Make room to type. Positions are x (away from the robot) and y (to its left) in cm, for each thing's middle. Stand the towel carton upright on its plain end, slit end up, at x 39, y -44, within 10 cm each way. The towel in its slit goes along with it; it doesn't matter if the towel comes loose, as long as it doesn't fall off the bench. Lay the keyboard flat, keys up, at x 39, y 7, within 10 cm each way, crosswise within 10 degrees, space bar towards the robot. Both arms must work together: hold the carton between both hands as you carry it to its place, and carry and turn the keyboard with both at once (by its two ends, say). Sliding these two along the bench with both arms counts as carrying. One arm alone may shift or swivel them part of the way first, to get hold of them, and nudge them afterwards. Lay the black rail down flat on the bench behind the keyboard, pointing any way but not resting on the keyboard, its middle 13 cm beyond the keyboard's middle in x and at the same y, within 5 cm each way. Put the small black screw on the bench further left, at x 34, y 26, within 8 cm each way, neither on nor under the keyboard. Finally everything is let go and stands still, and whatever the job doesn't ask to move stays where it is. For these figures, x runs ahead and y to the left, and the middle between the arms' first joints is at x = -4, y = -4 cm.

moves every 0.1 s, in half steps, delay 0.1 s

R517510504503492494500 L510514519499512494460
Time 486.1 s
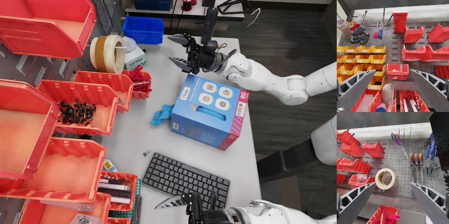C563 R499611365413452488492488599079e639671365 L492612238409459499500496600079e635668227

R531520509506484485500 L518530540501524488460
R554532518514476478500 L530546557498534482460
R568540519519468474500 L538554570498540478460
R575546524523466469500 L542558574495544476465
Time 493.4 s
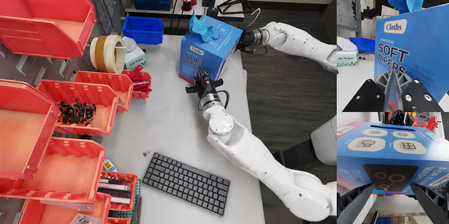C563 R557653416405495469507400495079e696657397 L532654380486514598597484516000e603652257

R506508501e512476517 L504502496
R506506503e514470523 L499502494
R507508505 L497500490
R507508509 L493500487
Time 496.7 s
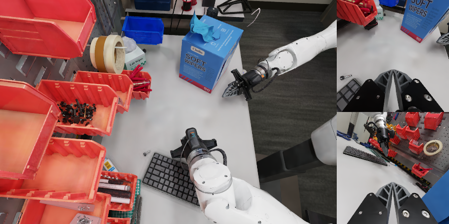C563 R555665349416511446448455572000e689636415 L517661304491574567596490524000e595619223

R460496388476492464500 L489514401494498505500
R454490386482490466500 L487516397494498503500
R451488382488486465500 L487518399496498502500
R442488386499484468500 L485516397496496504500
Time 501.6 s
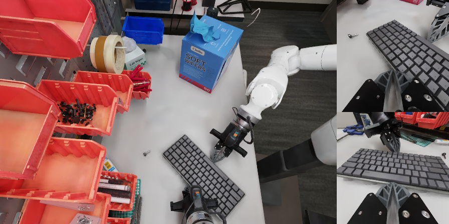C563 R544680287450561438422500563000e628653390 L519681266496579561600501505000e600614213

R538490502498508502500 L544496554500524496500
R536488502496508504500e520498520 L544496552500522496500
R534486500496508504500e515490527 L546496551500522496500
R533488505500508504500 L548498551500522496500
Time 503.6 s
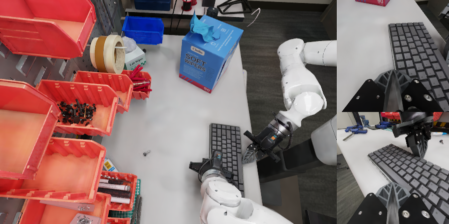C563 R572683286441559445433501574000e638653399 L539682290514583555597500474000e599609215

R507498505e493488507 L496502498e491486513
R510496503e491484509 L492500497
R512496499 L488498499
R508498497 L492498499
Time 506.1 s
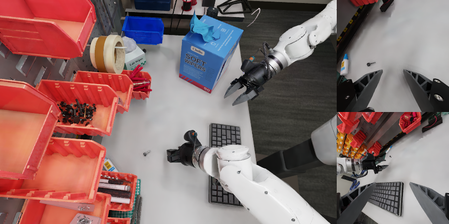C563 R559653339427547451489563577078e676626421 L503675298451579537586536536047e597609217

R541506624503508508500e625602422 L452502507515474512500
R546502634505510510500 L454504503517472512500
R549502636507512509500 L462506500521472512500
R552502633509512511500 L468508499523472510500
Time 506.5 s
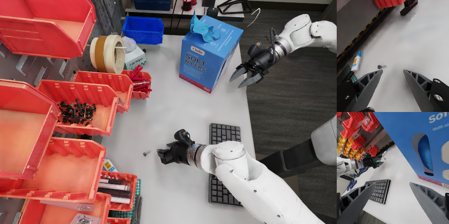C563 R568653361423544454487560579078e698643407 L492675299436569534573539556047e597617219

R552502633513516511500e582496439 L477510496525472507500
R552500631515518510500e579472451 L484508498525472507500
R552500627521522510500 L489510495523470506500
R548496628523528510500 L494510499523470504500
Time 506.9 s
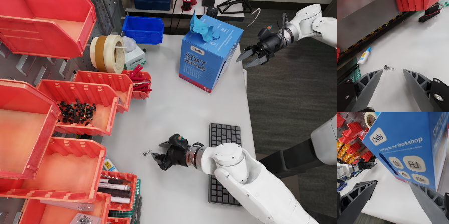C563 R578653387415541467491550586078e713644395 L487675297425559530556533576047e599627220

R533488621527532509500e548472461 L498508500523470504500
R519484621531536509500e537470474 L500508498522470502500
R500482611533538505500 L504508500522468500500
R483476604532540503500 L502504500522466500500
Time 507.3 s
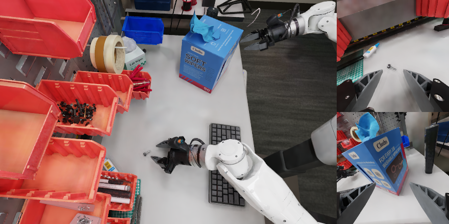C563 R583651413408539497510532594078e720641388 L485676296418553521536521591047e601636224

R460466593532538503500 L504504504520468500500
R447464588532538501500 L504504502520468500500
R432468582528534499500e429492586 L504504500516470498500
R424474578526530497500e416478595 L502504500514474499500
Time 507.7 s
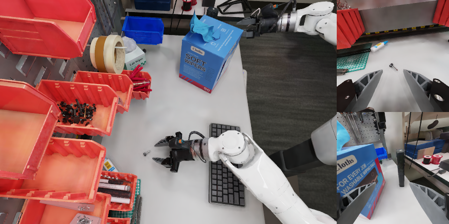C563 R576644434412535533538510592078e713643395 L486676295414550508513508599047e601642230

R430494560518518496500 L500502500512480499500
R438504543510510499500 L502506498510484499500
R468506523504506500500 L502504498504490500500
R489504507 L502504500
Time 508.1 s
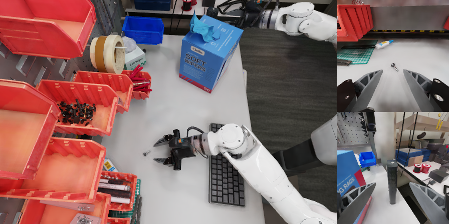C563 R563643445418531547550500587078e700639409 L486676295413550500500500600047e601645236

hold
hold
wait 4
R485504510 L488508501
R470508517 L474514501
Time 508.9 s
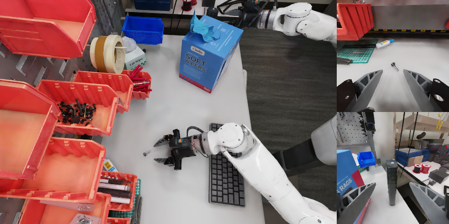C563 R561643446418531548550500586078e697638411 L485677295414551499499500600047e600645238

R458512523 L464518500
R454516525 L460518500
R460516522 L466516500
R466516520 L472512499
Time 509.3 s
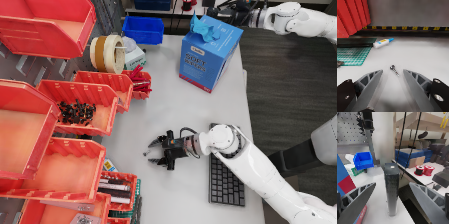C563 R554645451418531548550500586078e692635415 L479681296414551499499500600047e599644241

R473514515 L478508498
R481512510 L482506500
R490508505500498498460 L488502499500500502460
R496502500500498498460 L494500501500500500460
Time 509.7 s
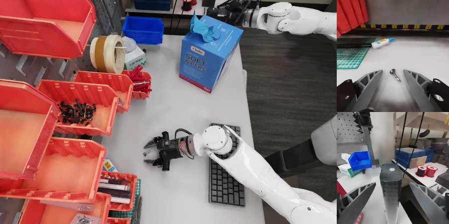C563 R549647454418531548550500587071e688631418 L475683295414551499499500600041e598643243

R500502500500500500460 L498500500500500500465
R500500500500500500460 L500500500500500500485
R500502500500500500466 L500500500500500500487
R500502500498500500469 L500500500500500500487
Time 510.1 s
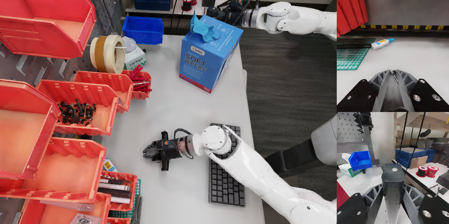C563 R549647454418531547550499587031e688631418 L475683295414550499499500600013e597643244

R500500500498500500469 L500500500500500500487
R500500500500500500469
hold
hold
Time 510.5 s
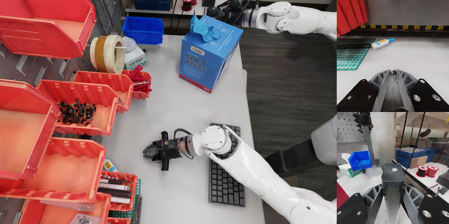C563 R549647454418531547550500587031e688631418 L475683295414550499499500600013e597643244

R508484495496500498490 L506490499
R515470490494500499490 L512480499
R539466474482502498490 L520470498504498498490
R558470460472502497490 L525468493505496493490
R573480446463502496490 L537470484511492489490
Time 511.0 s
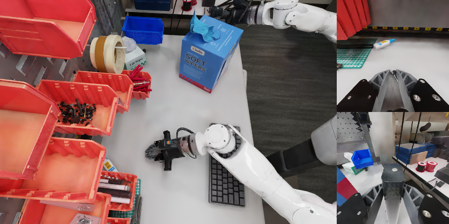C563 R555646450420540544550507586031e690634416 L478680295415552498498499600013e598643242

R582494441457502494490 L546476475514488484490
R584504435455502495490 L555480466518490480490
R582506435455500495490 L560478461520492480490
R577514426455496495490 L563472451521496486490
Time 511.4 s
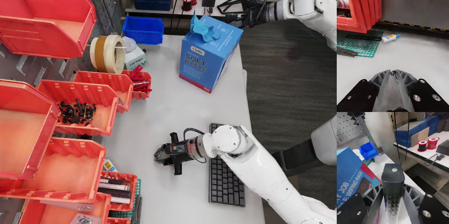C563 R572647436423557528552531580031e696642409 L488676289423564499490490599013e600644236

R572516424455496495490e557494470 L565470453521502492490
R561522413453492497490e557492468 L563474449524504495490e556520424
R553524410454490499490 L561476451528506499490e568518418
R532528400454488501490 L561484447530506503490
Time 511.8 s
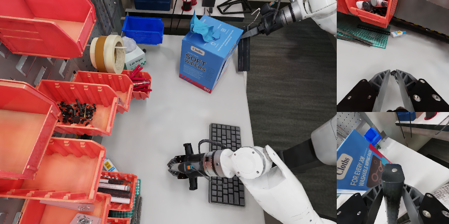C563 R586652416424565499548558565031e706644401 L503671279428568513491472595013e612646219

R513530396454486505490 L558490440529506505490
R488532391453488509490 L562498437519508506490
R474532390453490509490 L565502433509510507490
R458528386455490509490e499512488 L566504439499512506490
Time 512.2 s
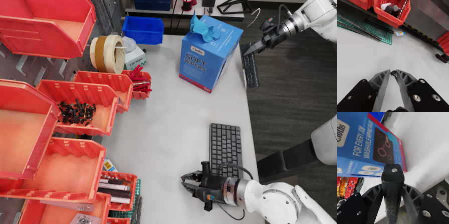C563 R585659395422556473541579546031e710647395 L515670267426562528498457590013e629643202

R448526387457492509490e492510499 L564506439492512505490
R440528388462496502490 L557504448490510505490
R434524386466498500490 L551504452488510505490
R427514381474500497490 L546504461488510505490
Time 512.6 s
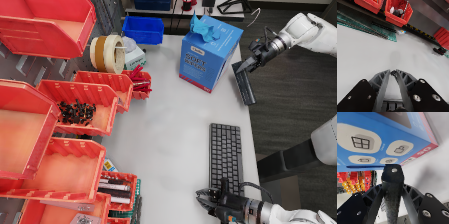C563 R575664376421546459538589526031e707650395 L525670257426560530506461592013e643632190

R425512381477502494490 L544504461486510503490e552444478
R423504379483502492490 L546508463484510504490e564518499
R421504382485502490490 L546504459485510506490
R421500382491504487490 L551502454485510506490
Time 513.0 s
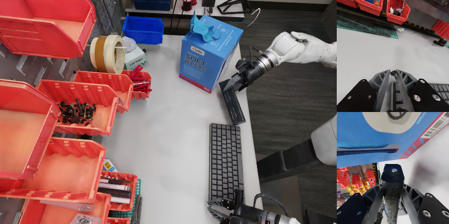C563 R559667355422544456544589510031e691656400 L534671250426561530514471595013e655624186

R420500386494508485490 L553498448483510506490
R419492384498508484490 L557504446479512506490
R417490382498510482490 L557508446477512507490
R417490382500510480490 L553518452481510506490
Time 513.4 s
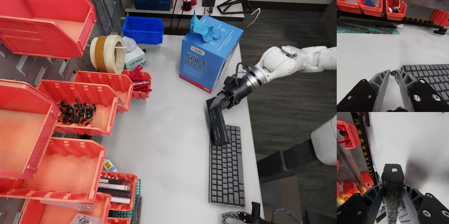C563 R543669334425553461556582503031e662661398 L544672240426562528524486596013e672632190

R418494386502512480490 L546522459482510504490
R418502394502512480490 L535526470488508501490e543468504
R423510400502512480490 L524526477490506501490e530470501
R442520426504510483490 L516528484492504501490
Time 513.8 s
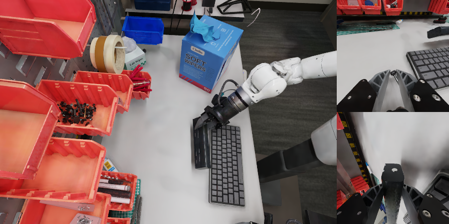C563 R527671312431565468569572497031e632662381 L552676233426562526531497595013e683630193

R458524446503508488490 L511522489
R475528472501506492490 L507518493
R486522483e485490494 L504516496
R491516495e492492505 L502514498
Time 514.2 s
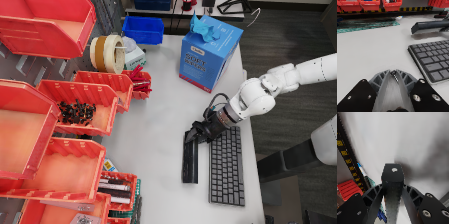C563 R520676302435571472575566495031e622659370 L554681231426562525532499595013e686628193

R494514499 L502512498
R496508500 L500508496
L500504498
hold
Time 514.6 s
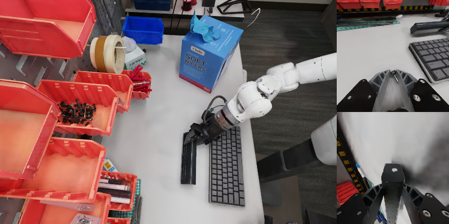C563 R519679302435571473575566495031e622658371 L555683231426563525532499595013e686628193

hold
hold
hold
R500498498500500500514 L500498498498500500522
R500498500500500500512 L500498498498500500522
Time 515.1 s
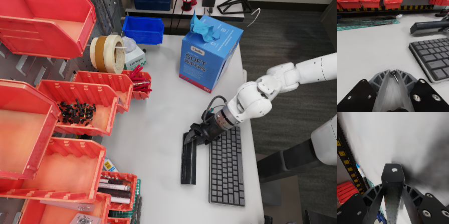C563 R519679302435571473575566495032e622658371 L555683231426563525532499595015e686628193

R500498500500500500511 L500498500498500500518
hold
R511490505 L504488500
R519482508 L506478497
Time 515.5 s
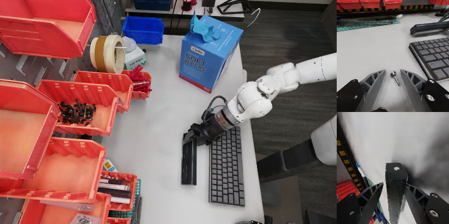C563 R519678302435571473574566495042e622658371 L555682231426563525532500595034e686628193

R530468513 L506460497
R538458518e502486536 L508450497
R540436518493498509500e515494547 L510432497
R544424517485494514500 L512420495
